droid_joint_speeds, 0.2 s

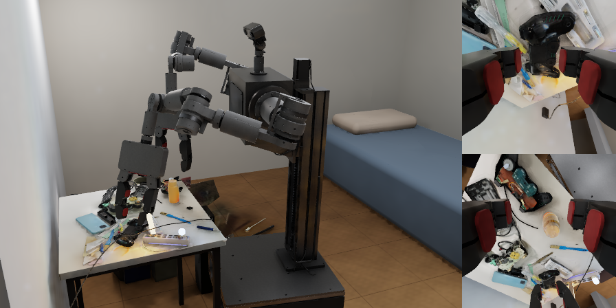R joints 18 81 4 -96 -72 -90 36, 420 -146 141, 2 8 -100, -79 61 3, 106. L joints -18 111 31 -52 -108 82 53, 600 165 63, 24 26 -94, -83 55 -5, 78. Torso joints 488. Base. Camera 520 1690 861, -18 -92 -34, -98 19 0

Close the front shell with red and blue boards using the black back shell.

[0.00, 0.00, 0.00, 0.00, 0.00, 0.00, 0.00, 0.00, 0.17, 0.03, -0.15, 0.12, 0.30, 0.12, -0.05, 0.25, 0.000, 0.000, 0.000, 0.00]
